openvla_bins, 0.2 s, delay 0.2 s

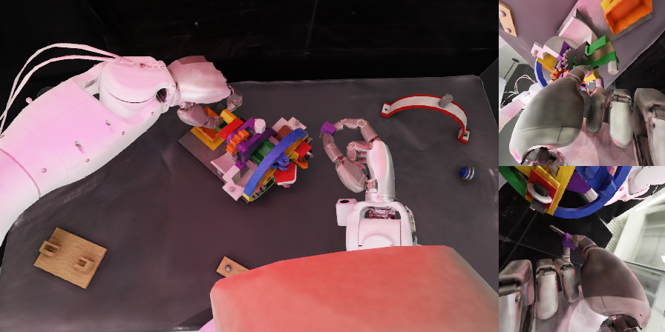R 155 -66 664, -73 -60 34, -69 68 -27, 11, tips -43 -84 195, -41 -102 194, -25 -78 97, -5 -81 91, 14 -87 81. L -49 -103 704, 24 29 93, 61 -79 9, 16, tips -43 82 193, -44 107 194, -27 76 99, -5 79 94, 13 84 84. Camera 803, 0 -37 -93

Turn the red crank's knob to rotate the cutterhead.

119 130 132 133 133 126 0 128 128 128 128 128 128 128 128 128 128 128 128 128 128 128 128 128 128 128 128 128 13 128 128 128 128 128 128 128 128 128 128 128 128 128 128 128
